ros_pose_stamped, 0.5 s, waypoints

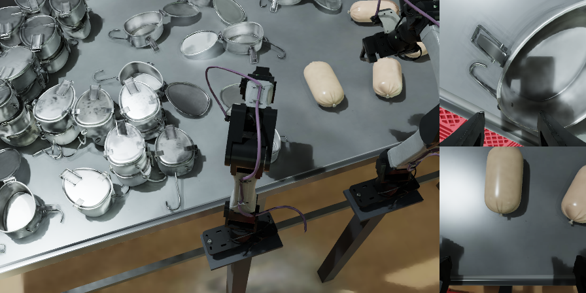R 278 -270 332, 45 1 -89, -1 -100 -1, 90. L 245 99 128, 4 -1 -100, 58 -81 3, 38. Camera -392 412 1149, 52 -17 -83, -31 -95 0
right_pose: {position: {x: 0.2780, y: -0.2697, z: 0.3320}, orientation: {x: -0.972, y: 0.005, z: -0.234, w: 0.006}}
right_gripper: {position: 0.0896}
left_pose: {position: {x: 0.2445, y: 0.0993, z: 0.1284}, orientation: {x: 0.952, y: 0.305, z: 0.018, w: 0.011}}
left_gripper: {position: 0.0382}

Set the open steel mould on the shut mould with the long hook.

left_pose: {position: {x: 0.2353, y: 0.0996, z: 0.1181}, orientation: {x: 0.947, y: 0.320, z: -0.005, w: -0.004}}
left_gripper: {position: 0.0373}
